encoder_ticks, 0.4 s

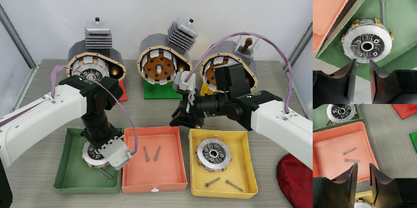R joints 20 97 72 -19 -48 -36, 359 -49 171, 18 86 -47, 98 -21 0, 18. L joints -27 106 85 -72 5 110, 313 169 95, -10 -6 -99, -70 71 3, 22. Camera 4 0 709, 60 1 -80, 2 -100 0
2276,3151,2867,1830,1497,1636,18,1742,3250,3011,1224,2110,3296,22

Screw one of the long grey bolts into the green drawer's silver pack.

2276,3151,2867,1830,1497,1636,18,1746,3238,3015,1224,2115,3289,23
